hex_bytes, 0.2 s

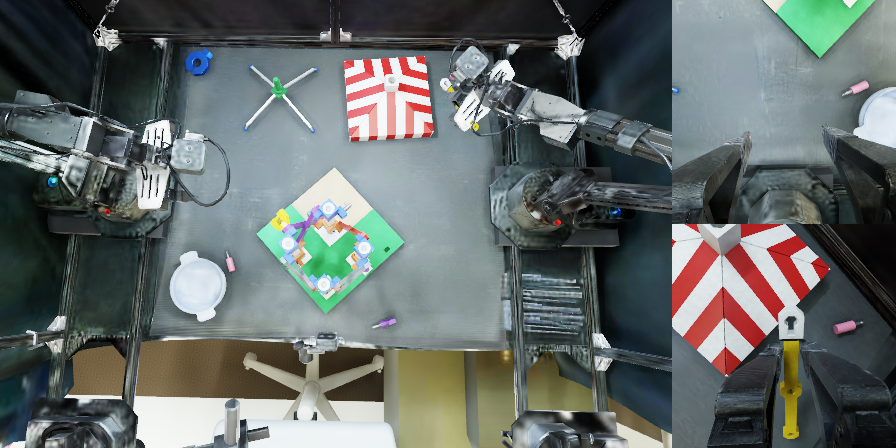R 255 815 446, -40 73 55, 66 -18 73, 11. L -273 722 216, 35 94 0, -3 0 -100, 56. Camera 935, 0 98 18, 100 0 0

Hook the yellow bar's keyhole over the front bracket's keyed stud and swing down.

8907227848819825D2FFF800800800800800800114
